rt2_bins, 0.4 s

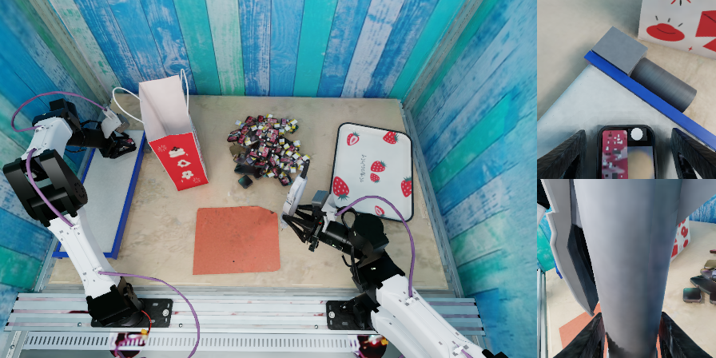R 211 -98 192, 47 88 -10, 85 -48 -23, 32. L 506 417 54, 41 -54 -74, -80 -61 1, 57. Camera -45 -38 839, 47 -1 -88, 1 -100 2

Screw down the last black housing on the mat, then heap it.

0 128 128 128 128 128 128 255 128 128 129 128 128 128 121
